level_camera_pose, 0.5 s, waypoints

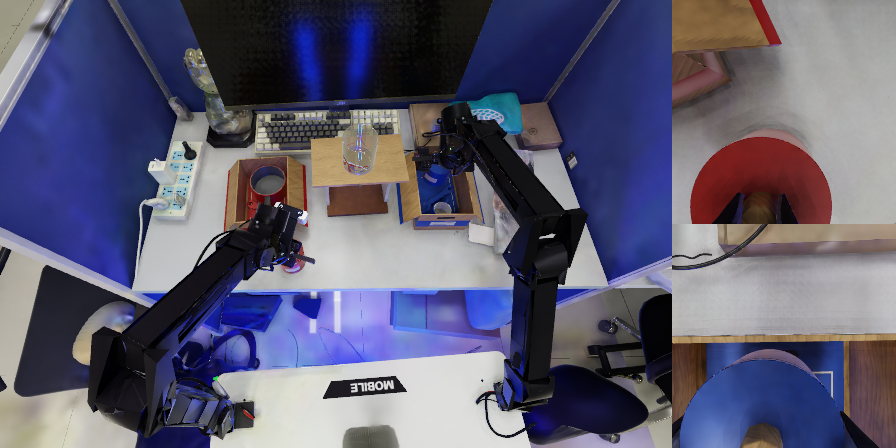R 265 744 535, 0 91 41, 100 0 0, 70. L -127 755 304, 15 91 38, 93 0 -37, 16. Camera 833, -1 90 44, 100 2 0
R566686384500591541600500500070 L468689326515591538593500463016

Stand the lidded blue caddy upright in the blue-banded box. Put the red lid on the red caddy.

R566694384499591541600500501055 L468690325515591538593500462056
